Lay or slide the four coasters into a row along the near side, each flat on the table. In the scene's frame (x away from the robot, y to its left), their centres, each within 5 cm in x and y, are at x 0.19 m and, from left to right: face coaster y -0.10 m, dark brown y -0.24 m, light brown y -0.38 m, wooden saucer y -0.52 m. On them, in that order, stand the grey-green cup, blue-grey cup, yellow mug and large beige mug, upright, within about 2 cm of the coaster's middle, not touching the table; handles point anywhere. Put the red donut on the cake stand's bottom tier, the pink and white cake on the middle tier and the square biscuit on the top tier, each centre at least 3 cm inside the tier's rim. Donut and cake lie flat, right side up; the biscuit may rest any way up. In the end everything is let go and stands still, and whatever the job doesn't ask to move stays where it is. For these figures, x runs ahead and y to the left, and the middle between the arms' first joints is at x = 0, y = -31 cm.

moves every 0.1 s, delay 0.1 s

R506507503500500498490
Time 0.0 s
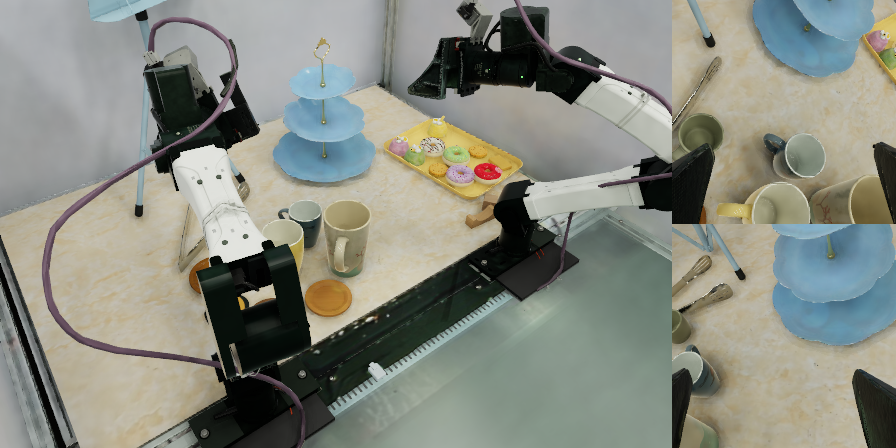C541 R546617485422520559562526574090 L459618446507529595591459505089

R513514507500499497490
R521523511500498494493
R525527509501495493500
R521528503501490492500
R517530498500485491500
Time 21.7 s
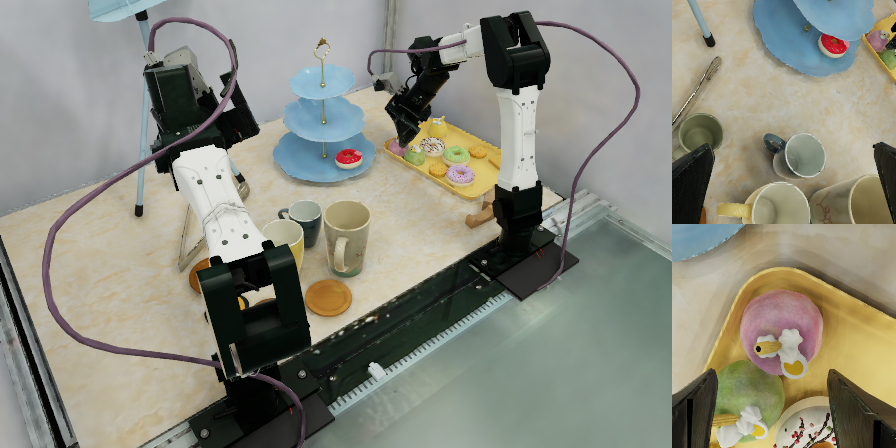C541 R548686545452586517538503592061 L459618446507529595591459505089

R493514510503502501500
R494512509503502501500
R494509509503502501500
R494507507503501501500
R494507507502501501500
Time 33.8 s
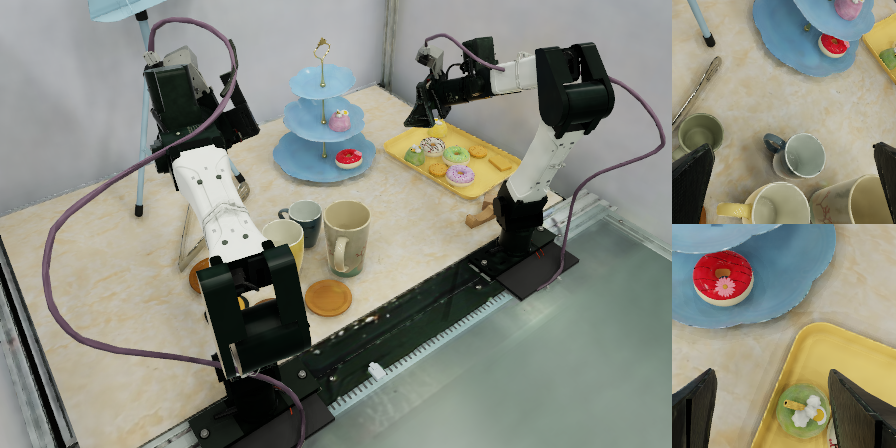C541 R548661531418540541544499590062 L459618446507529595591459505089

R550509496497516494500
R549511494496516494500
R549511493496516495500
R549512493496516495500
R549512493495515495500
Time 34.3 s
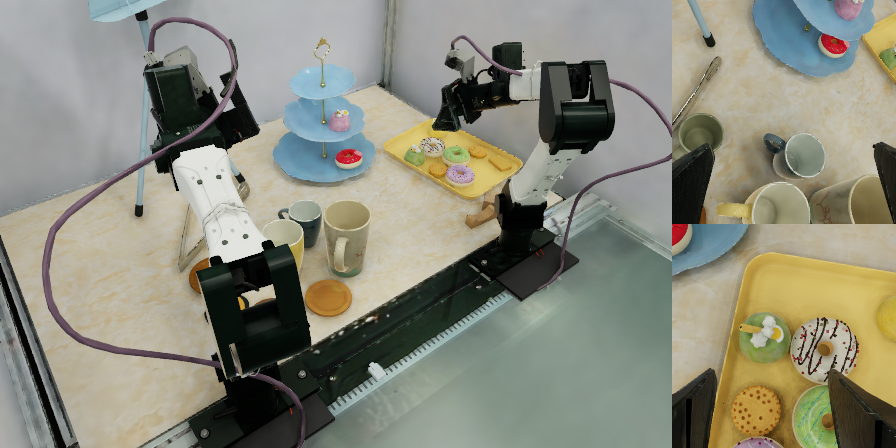C541 R568663530432546558565499576062 L459618446507529595591459505089

R548512493495515495500
R547512493495515496500
R547513492495515496500
R546513492495514496500
R544513492495513496500
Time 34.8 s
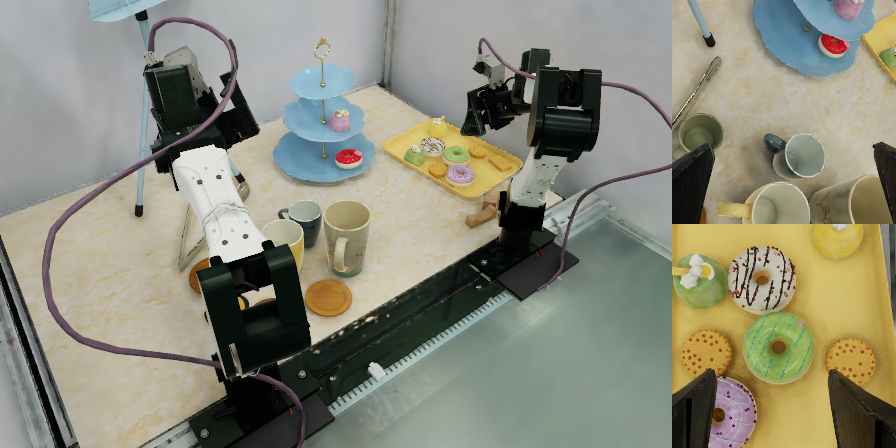C541 R587667529448552568580501560062 L459618446507529595591459505089

R531510493496509497500
R526511494496508497500
R523512494496507498500
R525514494496507498500
R519511495497505499500
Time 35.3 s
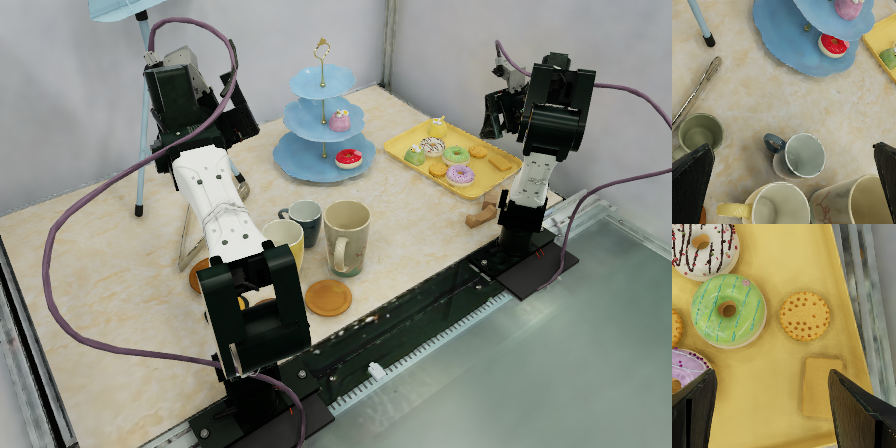C541 R598669529458555573587500550062 L459618446507529595591459505089

R514510496497503499500
R512509497498502499500
R512509497
R512508497
R510506498499501499500
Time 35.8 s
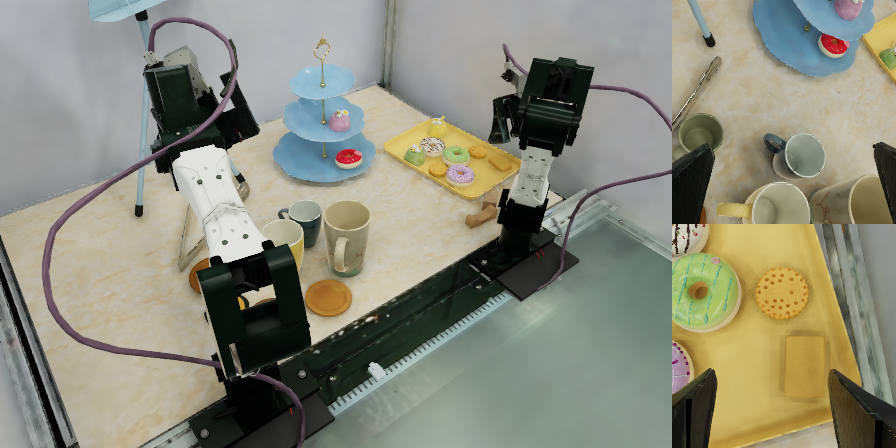C541 R604673528464557573590502543062 L459618446507529595591459505089

R507506499
R505508500
R505509501
R504506501
R504502501
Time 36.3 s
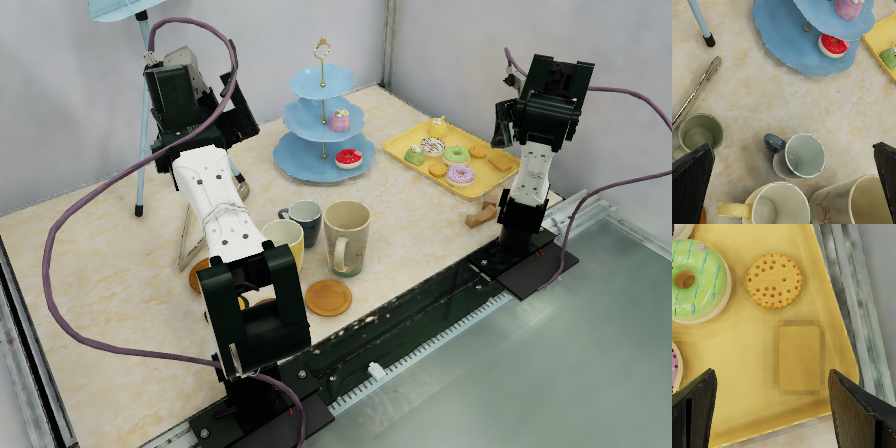C541 R606676527464559573591503542062 L459618446507529595591459505089

R503499501503499498500
R503499501502499498500
R503499500
R503498501
R503498501
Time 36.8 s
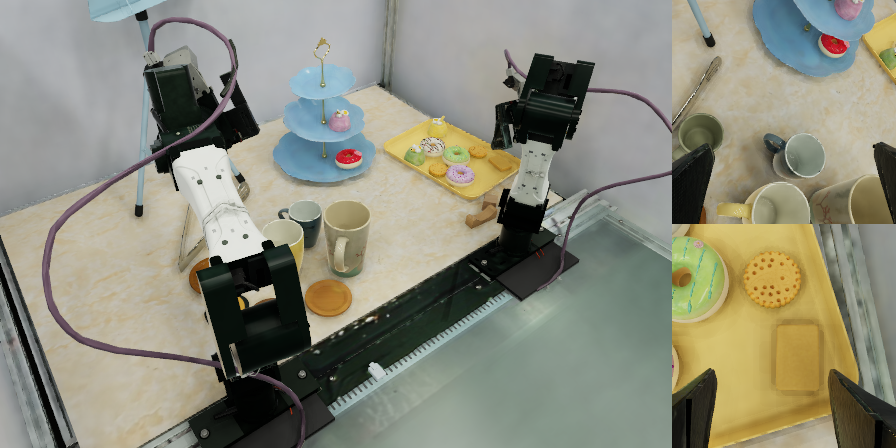C541 R606676527465559573591502542062 L459618446507529595591459505089

R501498501
R500498501
R500498501
hold
hold
